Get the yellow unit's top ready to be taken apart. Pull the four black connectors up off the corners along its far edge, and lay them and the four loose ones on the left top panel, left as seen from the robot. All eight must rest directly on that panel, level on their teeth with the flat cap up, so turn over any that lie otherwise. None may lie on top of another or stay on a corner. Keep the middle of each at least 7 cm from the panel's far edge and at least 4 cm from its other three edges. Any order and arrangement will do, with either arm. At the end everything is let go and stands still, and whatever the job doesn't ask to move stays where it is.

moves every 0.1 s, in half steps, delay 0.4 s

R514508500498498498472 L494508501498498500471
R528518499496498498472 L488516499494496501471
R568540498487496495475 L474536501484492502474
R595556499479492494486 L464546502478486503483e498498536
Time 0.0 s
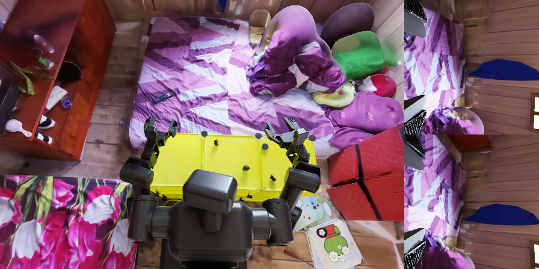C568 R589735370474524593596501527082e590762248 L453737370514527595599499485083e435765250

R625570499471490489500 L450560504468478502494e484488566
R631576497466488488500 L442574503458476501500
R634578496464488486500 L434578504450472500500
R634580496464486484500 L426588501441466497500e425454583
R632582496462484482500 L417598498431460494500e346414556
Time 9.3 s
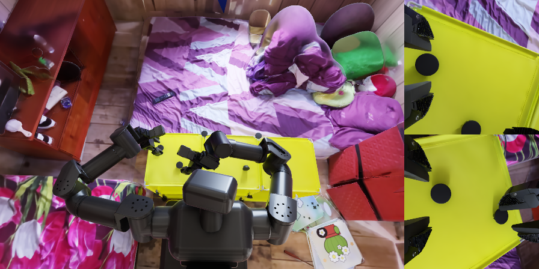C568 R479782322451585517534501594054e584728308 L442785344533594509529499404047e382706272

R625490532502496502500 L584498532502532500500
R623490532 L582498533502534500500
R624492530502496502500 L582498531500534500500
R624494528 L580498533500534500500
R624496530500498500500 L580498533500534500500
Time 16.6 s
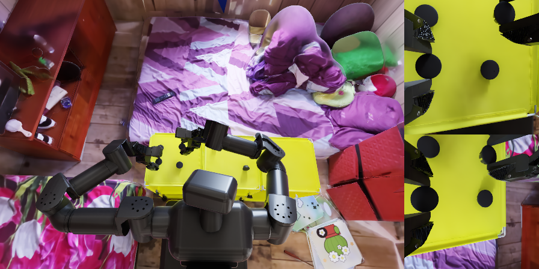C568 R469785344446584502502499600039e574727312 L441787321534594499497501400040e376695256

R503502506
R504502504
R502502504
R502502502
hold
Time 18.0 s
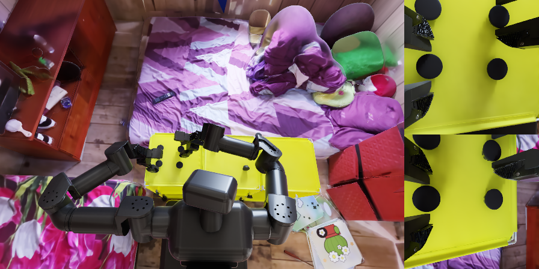C568 R468793344447585501502500600047e573728312 L440792321534594499498500400048e376697257

R612464527 L572458534501498508500
R633486531 L605474538501502506500
R628492525 L610486543503502508500
R632496527 L612494541501502508500
R632498527 L611496539501500508500
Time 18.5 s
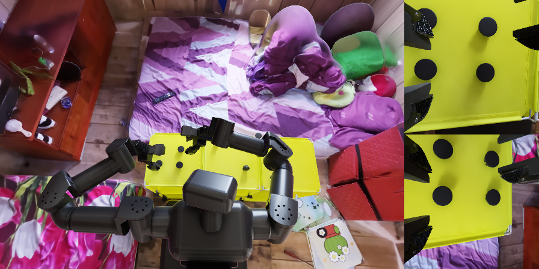C568 R477781345447585501501500600050e581722313 L443783322532595500500500400051e377696258

R632496529 L608496542501498510500
R632498527 L607496540501500510500
R634498530 L607498540501500510500
R634500530e550490446 L605500540499500510500
R637498532e541494451 L606498542499500510500
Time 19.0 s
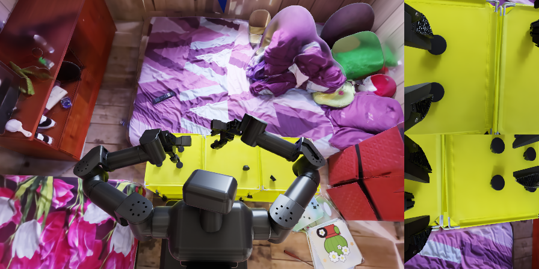C568 R516780354447585501502500600050e610714302 L472780333524597500501500400051e395712292

R634500528 L602496544501498510500
R637498532 L600492545501498510500
R637500532 L600498543501498510500
R625512532 L587506534501498508500e611466521
R612526527 L572508528501498506500e592466511
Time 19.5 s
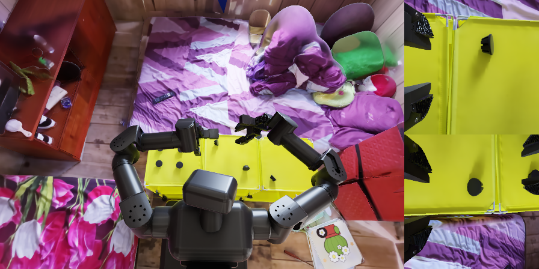C568 R550780361447585501501499600050e624709289 L499781343516599500502499400051e425710314

R568534516 L539510522
R531538506e489526505 L522514512
R502522500e492520503 L505512505
R498504500 L502506502
R496496502
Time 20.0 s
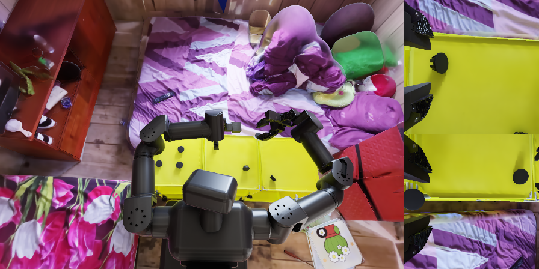C568 R581783368447585502502499600050e628708284 L521781352510600500503500400051e451702322

R494496501
R494496501
R494496501
R496498500
hold
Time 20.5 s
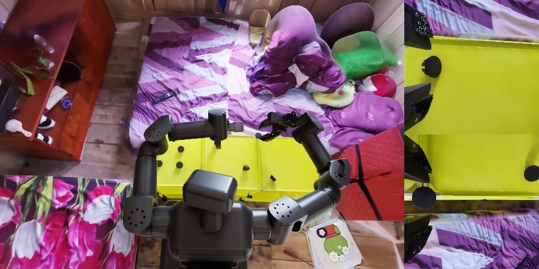C568 R583787368447585502502499600050e627711284 L523783353509600500504500400051e454702322

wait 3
R500510498 L500510498
R502520498 L498520498
R505536495 L498536498
R507546495 L496546502
R505538495 L496538500e504506500
R504526498 L498524498e504496502
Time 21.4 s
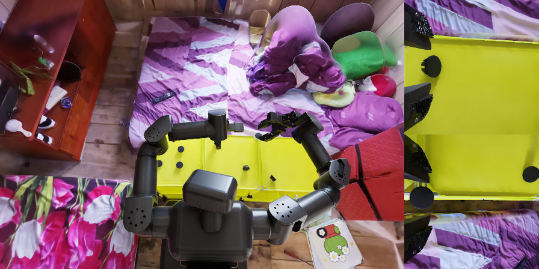C568 R583787368447585501501499600050e627711284 L523784353509600500504500400051e454703322

R504512500 L500508502
R504508500
R504504500
R502504500
hold
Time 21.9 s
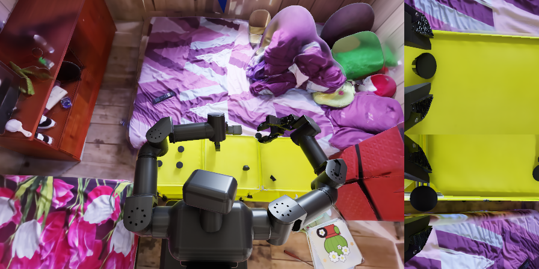C568 R583794368446584501501499600050e625714285 L523792353509600500504500400051e455705321

R502504500
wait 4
R500500500498500500460 L500498500500500500460
R500498500498500500460 L500498500500500500460
R500500502500500500460 L500498500500500500460
R498498500500500500462 L500498500500500500461
R498486500500500500462 L500492500500500500461e502480504
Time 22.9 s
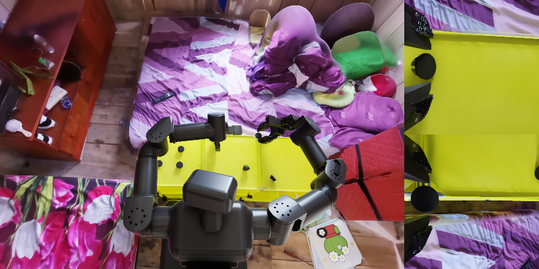C568 R583795367447585501502500600047e625714285 L523792353509600500504500400049e455705321

R498474500500500500462 L500484498500500500461e502472504
R494442497 L495462505502500496490
R487414495 L492448503501502492490
R449418478 L468442502502500484490
R415432464 L451444496501500478490
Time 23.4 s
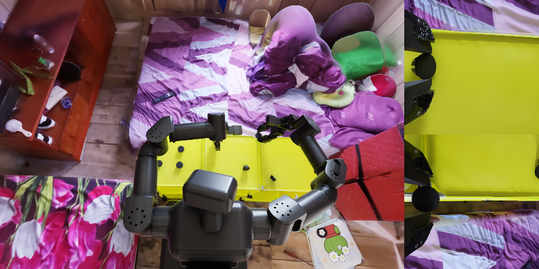C568 R584795368447585501502500600039e625714285 L523792353509600500504499400039e455704321

R381462446 L423464493501500472490
R370482439 L412478486500502466490e331498449
R363492432 L396494486500500464490e322506422
R367496431e486530514 L394498486500500464490
R365496431e475540523 L393504480500500462490
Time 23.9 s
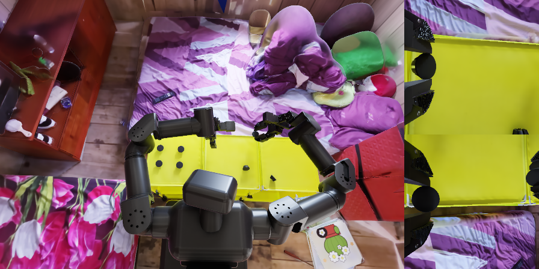C568 R572779362447585501503500600039e629708281 L516779352522598501502500400039e437699319

R365494431 L393506480499500460490
R367492433 L391508481497500460490
R367494435 L391508483497500460490
R367496435 L389512485498500464490
R369496435 L389516483498500466490
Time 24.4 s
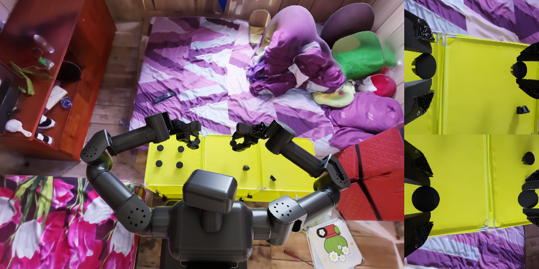C568 R539778347447585501503500600039e625713285 L493776349554584501500501400040e398701299

R369496435 L406532485498498470490
R369496435 L418548488497498474490
R389528443 L448560486496500480490
R408558450 L471566491496500484490
R452576469 L491552491497500490490e517544508
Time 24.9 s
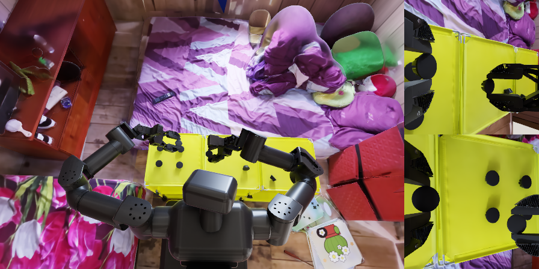C568 R506778331447585502503500600039e607726297 L468776346580560499498501400040e383705276

R480570480 L495538495e512532501
R500550498 L498522498
R502532496 L500516500
R502514500e509490505 L500508498
R502506500e507490507
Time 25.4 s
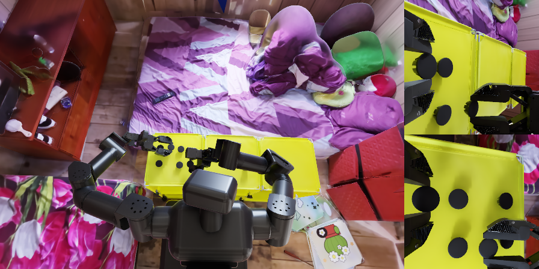C568 R483788320446584501502499600039e586740300 L458789344588548499499500400040e385713276

R503500506
R502500504
hold
hold
hold
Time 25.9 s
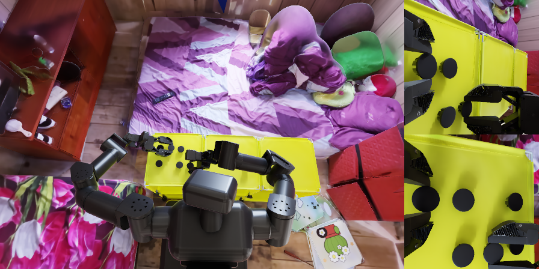C568 R483794320447585501502500600039e588740299 L458791344588547499499500400040e386716276

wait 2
R500500500500500500516 L498500500500500500515
R500500500500500500516 L500500500502500500515
R500482500500500500514 L500492500502500500514
R500466500500502500507 L498486500500500500508
R518436500502518504500 L496464502
R540418501503532506500e520492498 L494444503500500502500
R585436506503550510500 L476432505501500506500
R633454515505570511500e614512412 L460432505501500508500
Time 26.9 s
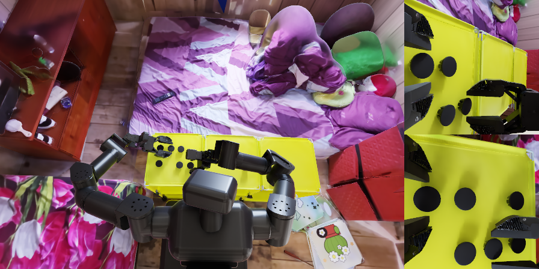C568 R484792320447585501502501600053e588740299 L458791343588547499498500400050e385715275

R672472508505590511500e660506356 L434444508503498510500
R692482504508602513500e681484313 L416456508503500512500
R699494495507606509500e670456287 L402472507502498514500
R666500476507588507500 L398478508502498514500
R639498480509576509500 L398482506502498514500
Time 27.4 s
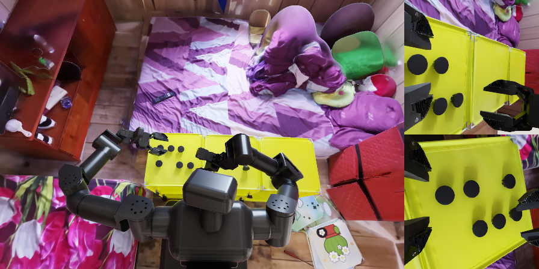C568 R497781320445582519533500594054e598739290 L452778343586551498498499400051e381707271

R642502477507572507500 L402482507501498512500
R634514478504562504500 L416484508501498510500
R628526479504556504500e520416415 L432488508501498508500
R588536482502540502500e500474430 L456492505
R556542483500528500500e490510447 L472494505
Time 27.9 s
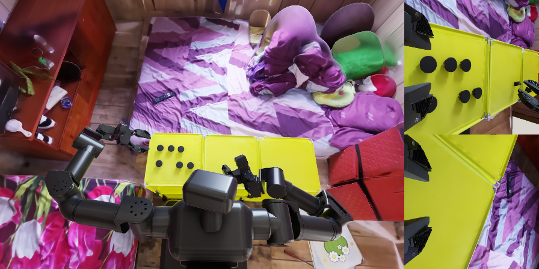C568 R541778322474573563592499540054e631726248 L428771343579561498498500400051e379702266

R523528489498512500500 L488496503
R504510496 L498498504
L502498502
hold
hold
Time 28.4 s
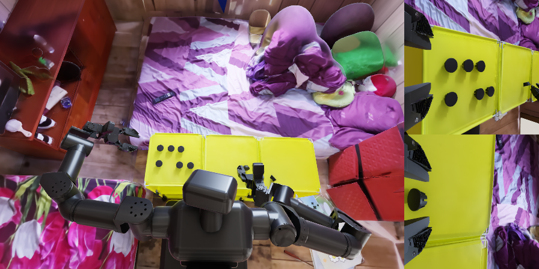C568 R562784319496570571600499506054e635712233 L415769344576565499499499400051e379701266

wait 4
R500512498
R500522496
R500538496
R500548496
R500540496
R500526496
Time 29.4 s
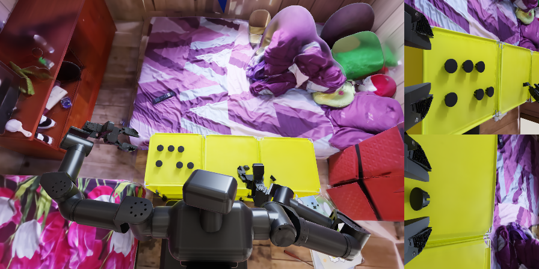C568 R563786319496570571600500506054e635714232 L415769344577564499499500400051e379701266

R500510500
R500504498
R500502500
hold
R500500500500500500460
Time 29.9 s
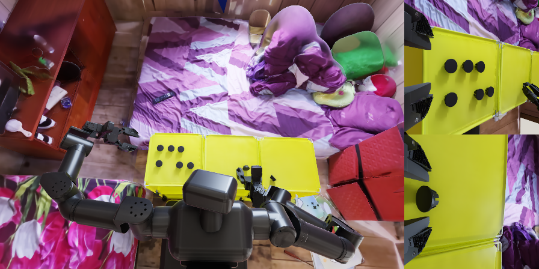C568 R563794319496570571600500505054e632719229 L415769344577564499499500400051e379701266

R500498500500500500460
R500498500500500500460
R500498500500500500462
R500484500498500500462
R500470500498500498462
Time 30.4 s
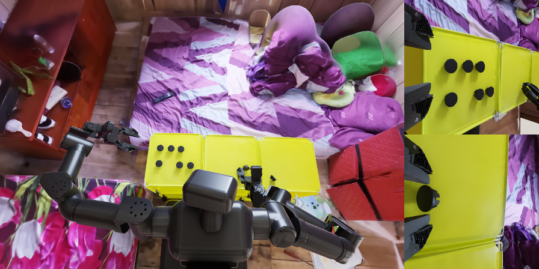C568 R563794319496570571600500505043e632719229 L415769344577564499499500400051e379701266

R487438508490508499490
R473414509480516500490
R426410539478520501490
R401438552473520511490
R408464541479510509490e504396794
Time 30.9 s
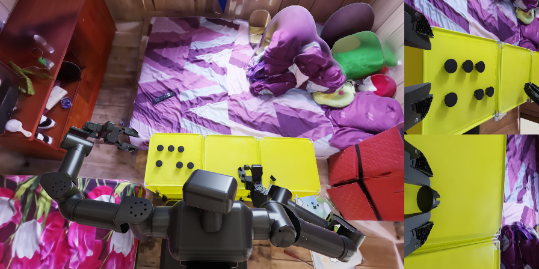C568 R563791317498574568600500503039e633719232 L415769344577564499499500400051e379701266

R456478521481512492490e507328783
R445494525462530488490e432278844
R428506539442546487490e370266854
R418514558425560483490e331280830
R419518582415570476490e307298793
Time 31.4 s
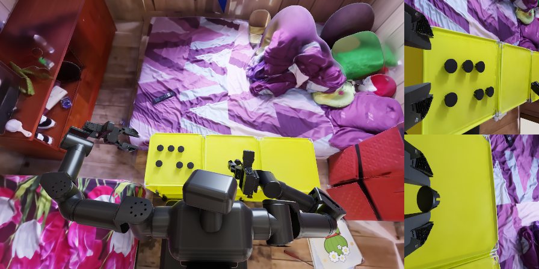C568 R545777322496582556599509494039e627730258 L415769344577564499499500400051e379701266

R414512605414576474490e300334735
R395496619423578483490e306392666
R364486613434572500490e325462601
R344486595448560518490e351526548
R379526565465542524490
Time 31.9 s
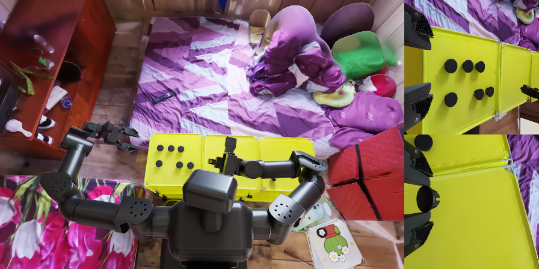C568 R519779322489597521596516477039e611719297 L415769344577564499499500400051e379701266

R416566536471532524490
R456572517480522516490e461578474
R483564508487514510490e480574468
R494546499491508505490
R496528498
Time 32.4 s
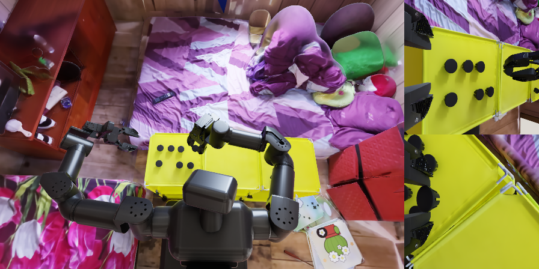C568 R488782340481596480575501434039e578716316 L415769344577564499499500400051e379701266

R498510502
hold
hold
hold
R500500500500500502516
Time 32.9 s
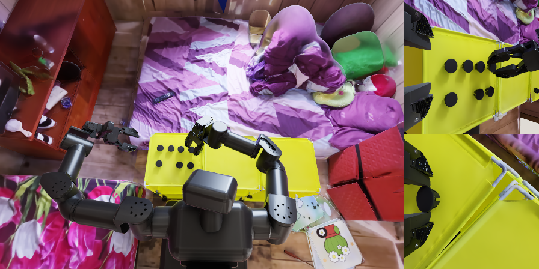C568 R484793342474593474569499428039e573727312 L415769344577564499499500400051e379701266

R500500500500500502516
R502484500500500500514
R500468500500500500507
R519438494e524496499
R543420487502500500500e544492497
R582440474504502500500
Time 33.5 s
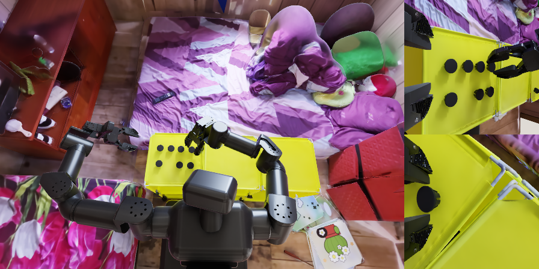C568 R484793342473593474569500428049e574728312 L415769344577564499499500400051e379701266

R612468461
R633490452502500498500
R631494448502500498500
R633498448504500496500
R631498448504500496500
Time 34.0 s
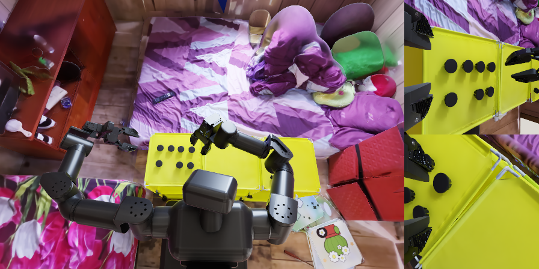C568 R497780339474593475569500427053e586725309 L415769344577564499499500400051e379701266

R629498449504500498500
R631498452504502498500
R633498452504502498500
R633498452504500496500
R635500452504502496500e559442382
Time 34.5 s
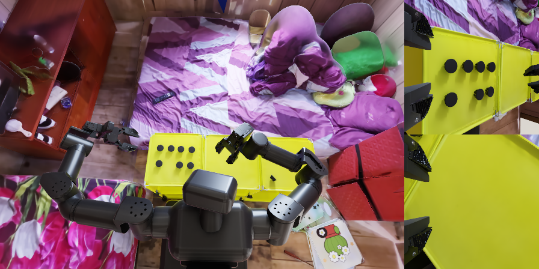C568 R532780327477595478568499426053e616721292 L415769344577564499499500400051e379701266

R633500452504502498500
R598500462
R598500464502500496500e516476414
R630500457e500534377
R655508448501502494500e494538366
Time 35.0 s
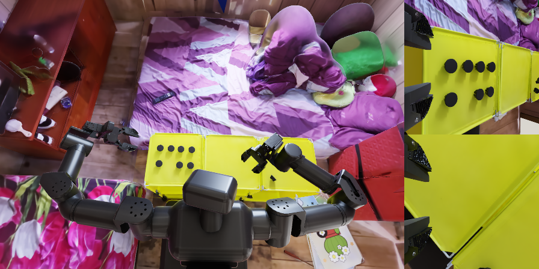C568 R565779316479596482567500425053e635707265 L415769344577564499499500400051e379701266

R680518441503506492500e492522362
R661530449501508490500e495496392
R620536460499508490500e500480434
R550520480500504496500
R505504495
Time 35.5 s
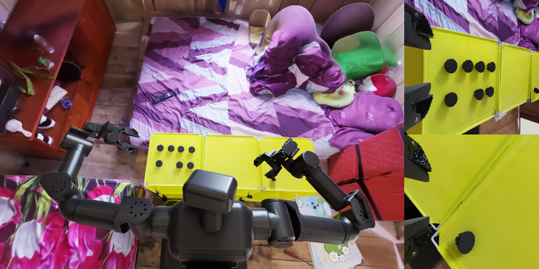C568 R582780310478596483568503427053e638709248 L415769344577564499499500400051e379701266

hold
hold
hold
R498510500
R496520500
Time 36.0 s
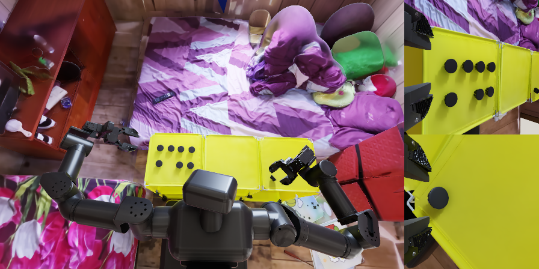C568 R600785303482597484566500425053e637708236 L415769344577564499499500400051e379701266

R496534498e506478519
R498544498e509472525
R503536494
R501524494
R500512498
R500504498
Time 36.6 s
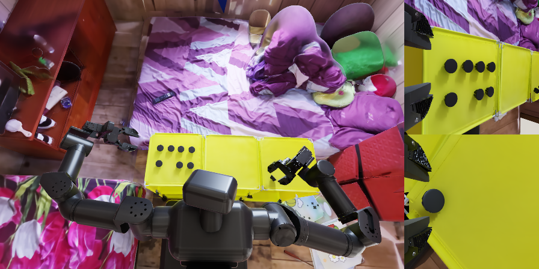C568 R599790304481597486566501425053e638706237 L415769344577564499499500400051e379701266

hold
hold
R500500500498500500460
R500500500498500500460
R500500500500500500460
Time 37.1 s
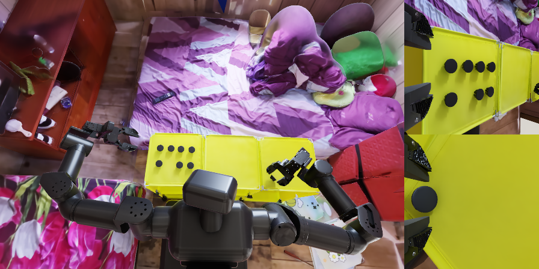C568 R599794304482597485566500425053e638704240 L415769344577564499499500400051e379701266

R500500498500500500462
R500484500500500500462
R500468500500498498462
R479436507507488495490
R461412509511476491490
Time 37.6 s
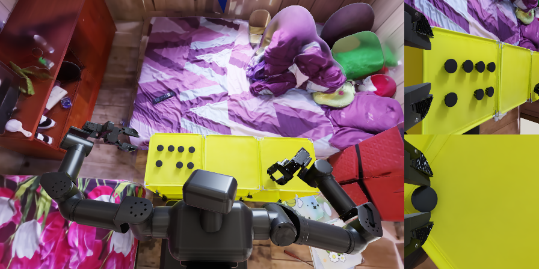C568 R599794304482597484566500425039e639704240 L415769344577564499499500400051e379701266

R413430516517466490490e508466537
R380458522521458487490e512444583
R358482511520450486490
R354494509523448487490
R352498507525444489490
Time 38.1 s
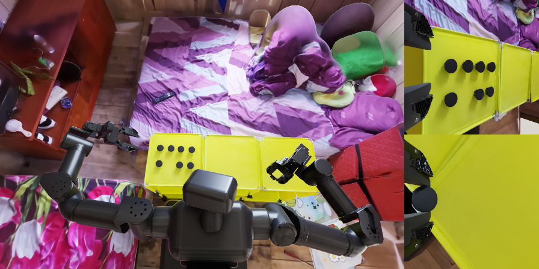C568 R594781304489598487573499432039e638703241 L415769344577564499499500400051e379701266

R356502505527442489490
R356500505529440493490
R354500507530438496490
R352500509530438500490
R352500509533438504490
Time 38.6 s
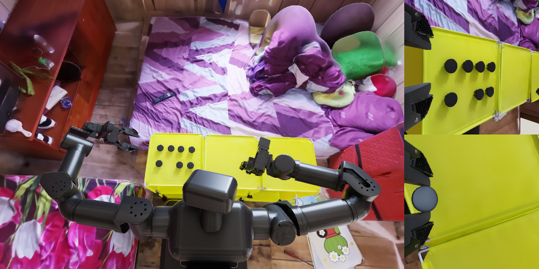C568 R559777310502600508595500469039e632685275 L415769344577564499499500400051e379701266

R354502509531440508490
R358502511529442509490
R357502515530442513490
R355502517528442515490
R359502517524446517490
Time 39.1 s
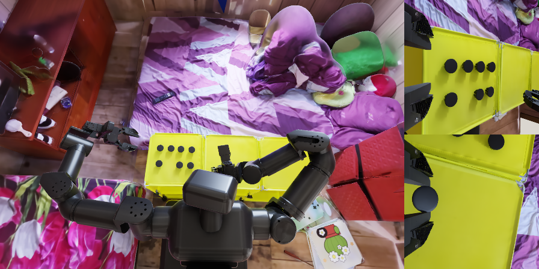C568 R522777314490592537597501524039e602678310 L415769344577564499499500400051e379701266

R359500519524448519490
R361502520520452520490e451536512
R359506521516454518490e457550509
R378532520512462519490
R395556516510466517490
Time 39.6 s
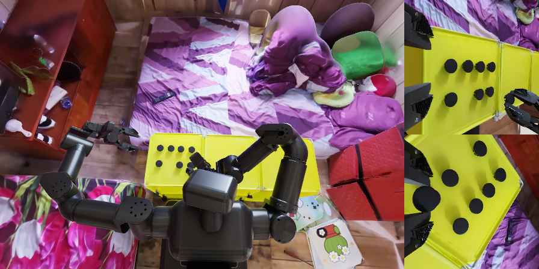C568 R484777318455577545571501570039e577680320 L415769344577564499499500400051e379701266

R447576510505478509490
R479572511503486508490e515594492
R498556504500494504490e533584490
R502538504
R496510498
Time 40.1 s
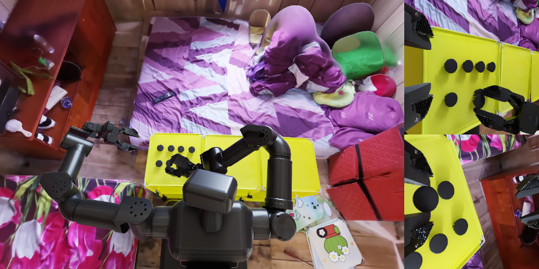C568 R453783321428562532540500592039e566692322 L415769344577564499499500400051e379701266

hold
hold
hold
R498500500500498500516
R498500500500498500516
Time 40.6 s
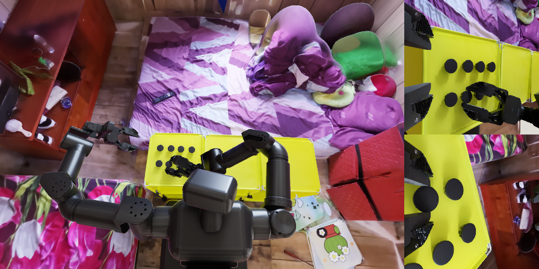C568 R452793322426560529537500593039e568705321 L415769344577564499499500400051e379701266

R500484500500500500514
R500468500500500500507e524504497
R522434501e556484497
R544410499
R570412498
R590428495
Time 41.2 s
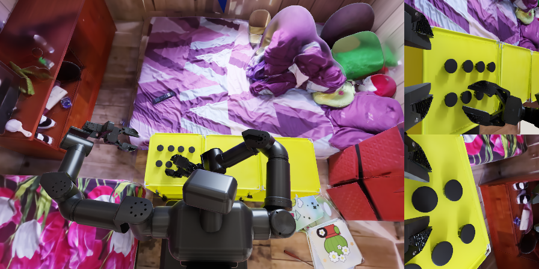C568 R452791321425560529536500593053e570703321 L415769344577564499499500400051e379701266

R576460495
R550476494
R523490493
R508498499
hold
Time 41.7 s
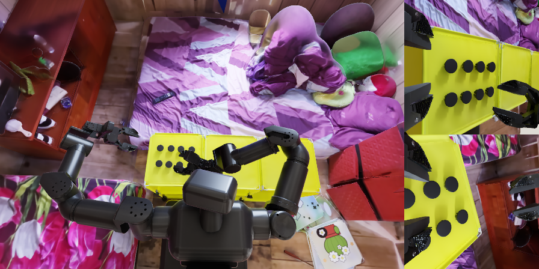C568 R467774322425560529537500593054e588694318 L415769344577564499499500400052e379701266

hold
hold
hold
hold
hold
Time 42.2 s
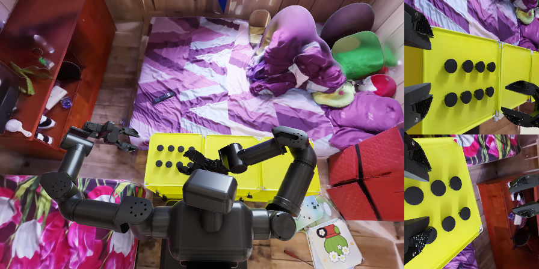C568 R471771321425560529536500593054e593691316 L415769344577564499499500400052e379701266

hold
hold
hold
hold
hold
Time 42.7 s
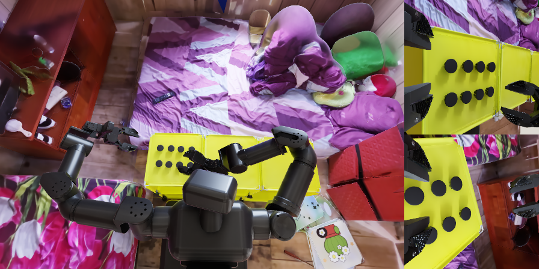C568 R471772321425560529536500593054e593691316 L415769344577564499499500400052e379701266

hold
hold
